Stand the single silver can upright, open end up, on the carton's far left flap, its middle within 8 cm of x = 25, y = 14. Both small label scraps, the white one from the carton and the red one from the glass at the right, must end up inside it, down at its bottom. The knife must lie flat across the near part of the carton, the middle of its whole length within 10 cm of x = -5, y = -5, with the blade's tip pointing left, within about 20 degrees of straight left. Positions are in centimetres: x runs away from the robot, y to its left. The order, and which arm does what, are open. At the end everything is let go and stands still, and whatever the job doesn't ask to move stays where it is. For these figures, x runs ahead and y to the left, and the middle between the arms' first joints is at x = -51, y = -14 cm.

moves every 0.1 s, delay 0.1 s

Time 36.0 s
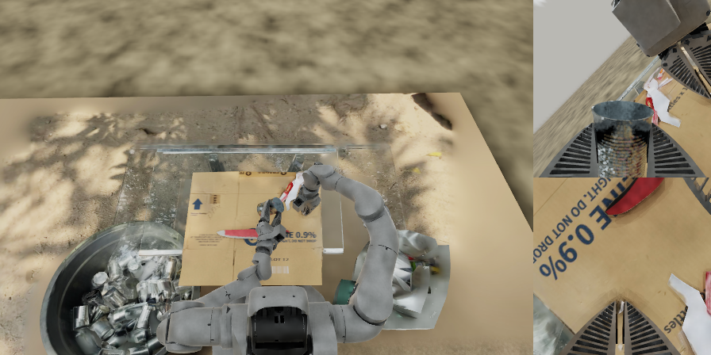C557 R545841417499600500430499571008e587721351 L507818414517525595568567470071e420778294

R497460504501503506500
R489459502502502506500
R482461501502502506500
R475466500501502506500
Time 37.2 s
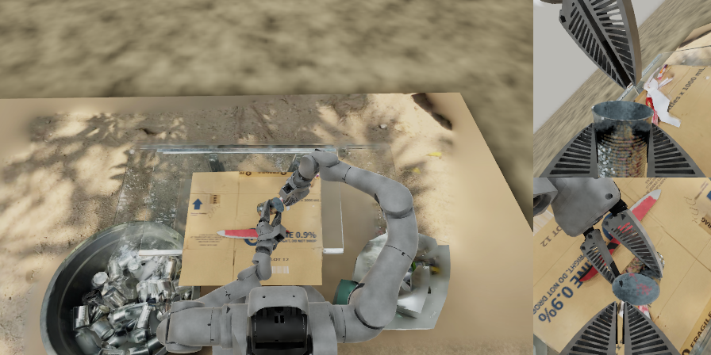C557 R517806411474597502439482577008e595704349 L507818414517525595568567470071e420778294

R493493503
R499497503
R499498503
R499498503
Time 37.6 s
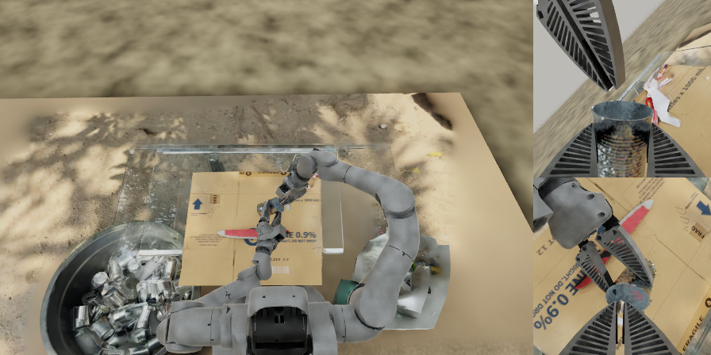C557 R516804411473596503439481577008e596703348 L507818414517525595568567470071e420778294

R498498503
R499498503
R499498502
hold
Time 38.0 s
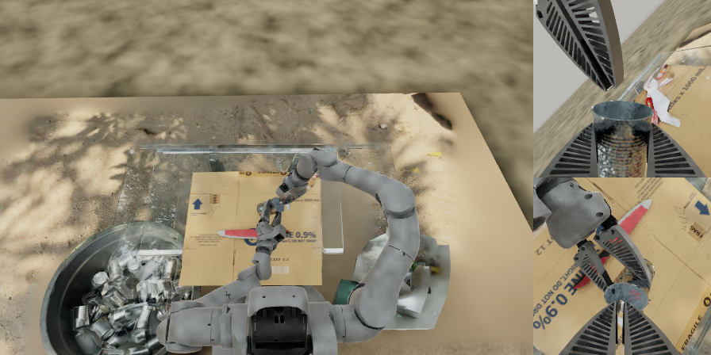C557 R515804412473596503439480577008e595703348 L507818414517525595568567470071e420778294

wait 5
R497510500
R494518501
R496517499
R499516499
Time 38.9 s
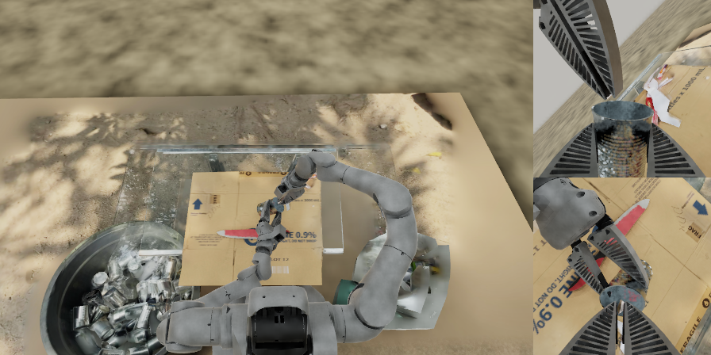C557 R513807412472596504440479577008e594705349 L507818414517525595568567470071e420778294

R499516500
R500516499
R500514499
R501512499
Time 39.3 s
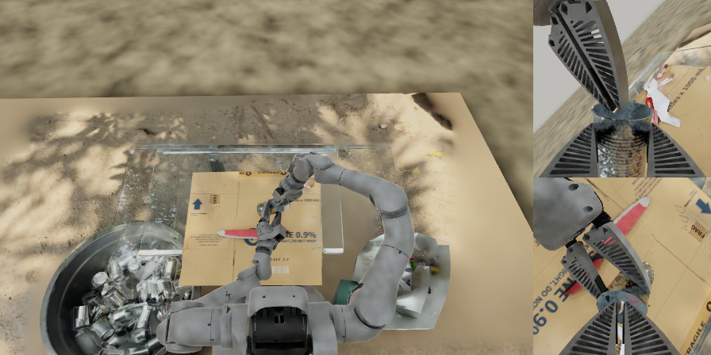C557 R512811413472596504440479577008e593707350 L507818414517525595568567470071e420778294

R502511499
R502510499
R502510499
R502510500
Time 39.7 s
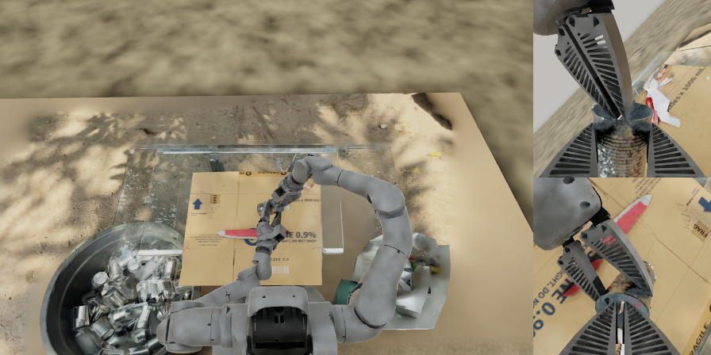C557 R511814413472596504440479577008e592709350 L507818414517525595568567470071e420778294

R502509500
R502506499
R503504499
R503504499
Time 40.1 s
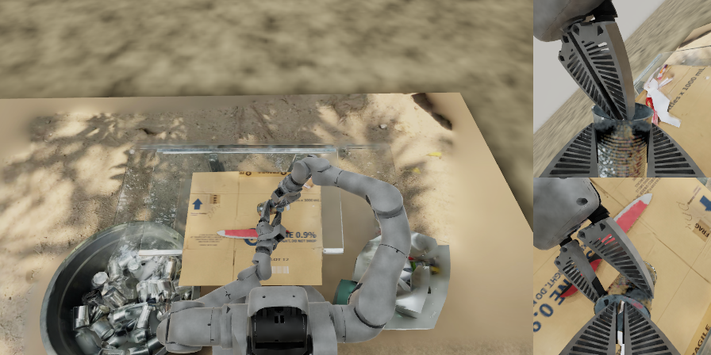C557 R510815413472596504440479577008e591710350 L507818414517525595568567470071e420778294

R503504499
R504504499
R503503499
R501501499
hold
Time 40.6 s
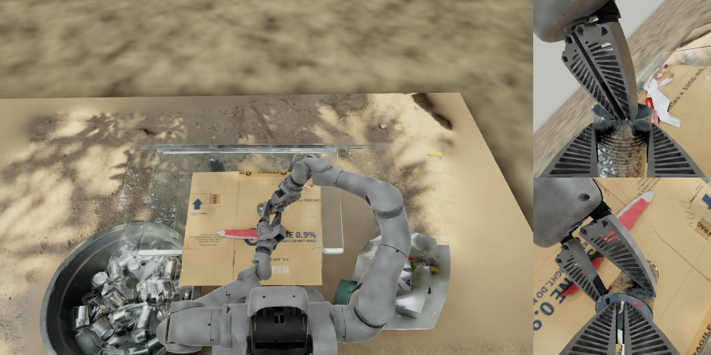C557 R511816413473596504440480577008e591710350 L507818414517525595568567470071e420778294

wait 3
R500500500500500500508
R500500500500500500508
R500500500500500500506
hold
hold
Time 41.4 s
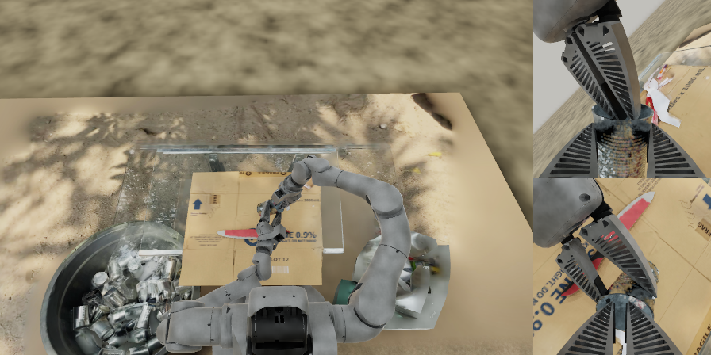C557 R511816412473596504440480577015e591710350 L507818414517525595568567470071e420778294

hold
R504488500
R507476499
R513467499
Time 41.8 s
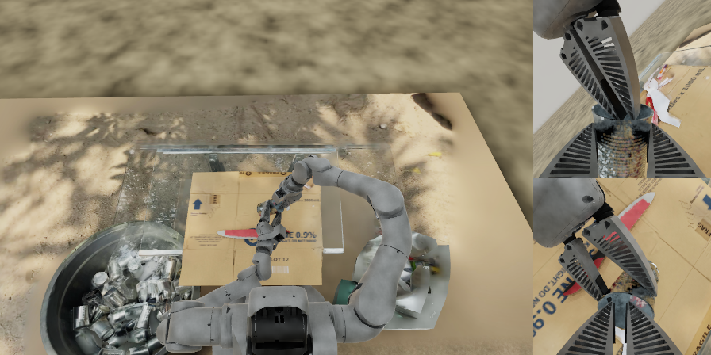C557 R513813412473596504439480577015e593708350 L507818414517525595568567470071e420778294

R516465498
R515469498
R521477496 L490500506500498497490
R528483493 L481500512500497494490
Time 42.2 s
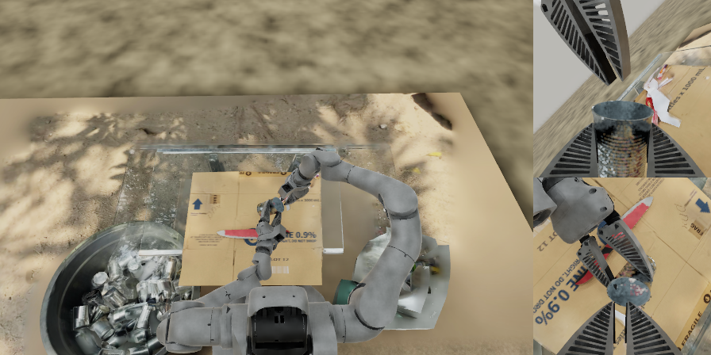C557 R520802411473596504439480577015e599702346 L506817415517524596569566471071e419778294

R528487494 L479503512500497494504
R528488495 L476504513500497493500
R530489494 L470503517500496492490
R531489494 L467503519500495491490
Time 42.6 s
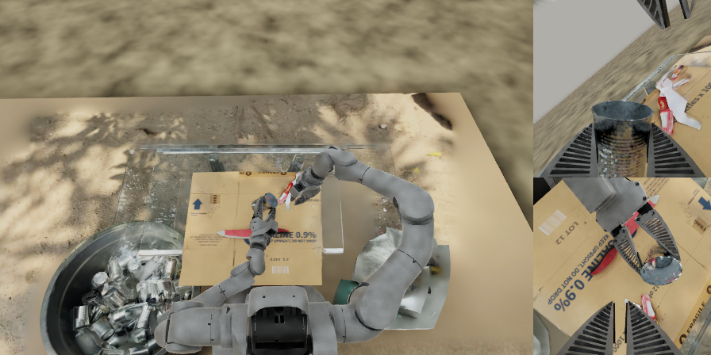C557 R532798409473596503439480577015e606700341 L496817421515522596578558475070e415777292

R519493497 L468504519499496491504
R507496499 L468504519499496491500
L468504518500496491490
L481504510500498495490e499501494
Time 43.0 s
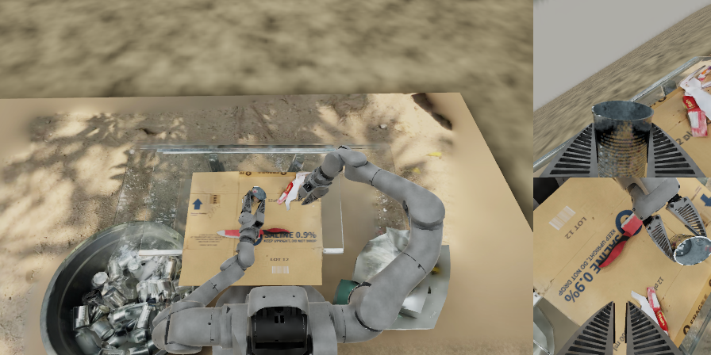C557 R536796408472596504440480577015e610700338 L485817428512520597585548479070e412776291

L481504510499498494504e500501495
L476504515499496491500
L470503519499495491490
Re498492501 L483503511500498495490
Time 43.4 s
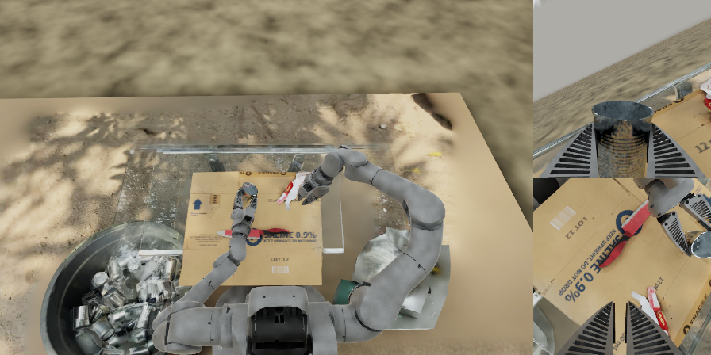C557 R536796408472596504440480577015e610700338 L475818434509519598591539484070e411775290

Re498491501 L482500512500498494504
R496495504 L475501517500496491500
R498499501 L468500521500495491490
L470501520500496490490
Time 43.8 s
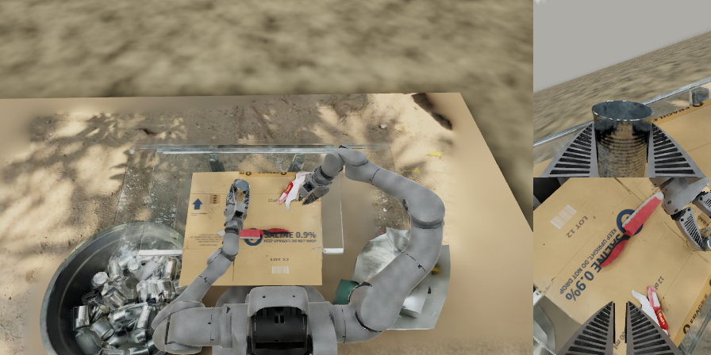C557 R537796408473596504439480577015e610698338 L464819440506518598595528489070e411775290

L469500521500496490504
L469501521500496490500
L482500513500497495490
L482500513500497495490
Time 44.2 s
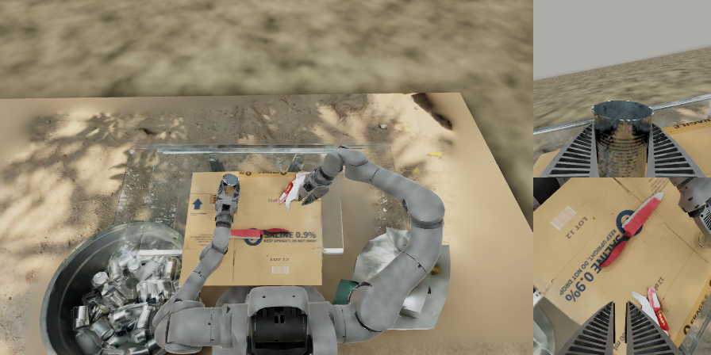C557 R536796408473596504440480577015e609697338 L453819447503517598598517494070e411774293

Re498493501 L475500517500496492504
Re498493501 L467499521500496490500
R500497503 L471501520500496491500
L475503518500497493490e508502508
